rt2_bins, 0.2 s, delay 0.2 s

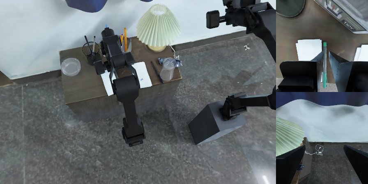R 353 -232 284, 77 -2 -64, 0 -100 2, 86. L 353 239 34, 11 2 -99, 9 -100 -1, 12. Camera -165 266 900, 39 -11 -91, -26 -97 1

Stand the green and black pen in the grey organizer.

0 128 128 128 128 128 128 1 128 128 123 128 128 128 219
